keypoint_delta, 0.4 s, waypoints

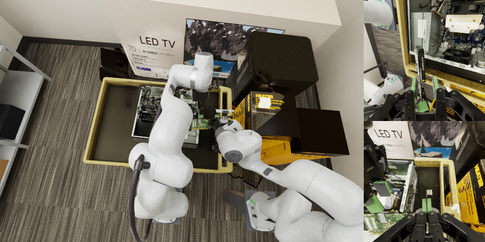R 203 923 314, -2 68 73, 100 1 1, 3. L 108 915 330, 2 86 -51, -1 51 86, 34. Camera 1218, 0 95 30, 100 0 0

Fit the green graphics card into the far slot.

R500500500504500500495500500 L503516483498503507499499499
